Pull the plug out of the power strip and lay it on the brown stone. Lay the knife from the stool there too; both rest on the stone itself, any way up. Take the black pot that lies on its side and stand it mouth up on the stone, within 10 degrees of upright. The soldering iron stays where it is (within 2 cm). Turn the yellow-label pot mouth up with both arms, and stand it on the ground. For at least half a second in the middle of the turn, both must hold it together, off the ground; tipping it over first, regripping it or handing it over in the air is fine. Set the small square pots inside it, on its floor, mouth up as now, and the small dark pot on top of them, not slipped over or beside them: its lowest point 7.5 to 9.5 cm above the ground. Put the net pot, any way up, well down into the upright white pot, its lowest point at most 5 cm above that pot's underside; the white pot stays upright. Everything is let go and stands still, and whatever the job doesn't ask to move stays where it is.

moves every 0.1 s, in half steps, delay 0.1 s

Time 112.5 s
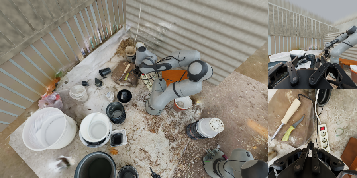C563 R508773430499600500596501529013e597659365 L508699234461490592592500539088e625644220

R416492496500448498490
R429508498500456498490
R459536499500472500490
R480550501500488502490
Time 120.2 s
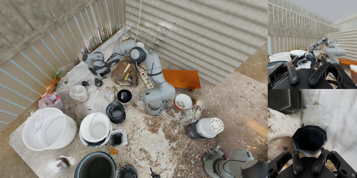C563 R421789458530591527434499575077e509683418 L508699234461490592592500539088e625644220

R502428500
R502438498
R502460498
R502472500
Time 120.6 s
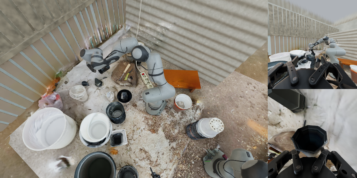C563 R421776458530591528434499575077e511677415 L508699234461490592592500539088e625644220

R502488500
hold
hold
hold
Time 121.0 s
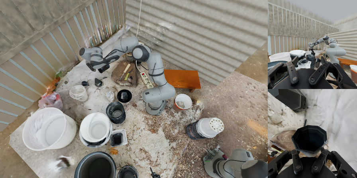C563 R422773458530591527434499575077e513675415 L508699234461490592592500539088e625644220

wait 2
R502494500495500505490
R506490497492502512490
R514480498486506525490
R523476494481508532490
R531472491478510538490
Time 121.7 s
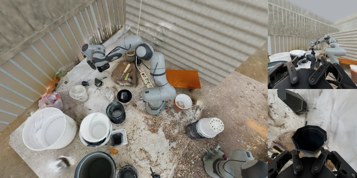C563 R423770457520596519436498577077e521673416 L508699234461490592592500539088e625644220

R534476488477510542490
R538482483475510545490
R542486483473510545490
R542492483472512547490
